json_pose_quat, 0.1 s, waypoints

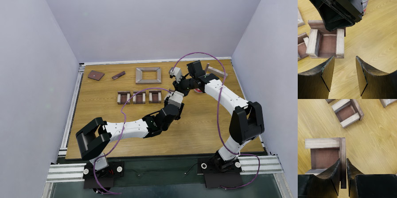R 370 -102 166, 34 63 -70, 86 -51 -4, 9. L 274 -90 185, 82 -49 -29, -51 -86 1, 38. Camera -171 49 970, 53 0 -85, -4 -100 -2
{"right": {"position": [0.370, -0.102, 0.166], "rotation": [0.206, -0.805, -0.451, -0.326], "gripper": 0.009}, "left": {"position": [0.274, -0.090, 0.185], "rotation": [0.162, 0.775, -0.207, 0.574], "gripper": 0.038}}

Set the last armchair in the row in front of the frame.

{"right": {"position": [0.377, -0.104, 0.166], "rotation": [0.204, -0.791, -0.474, -0.329], "gripper": 0.003}, "left": {"position": [0.263, -0.075, 0.179], "rotation": [0.145, 0.788, -0.209, 0.561]}}
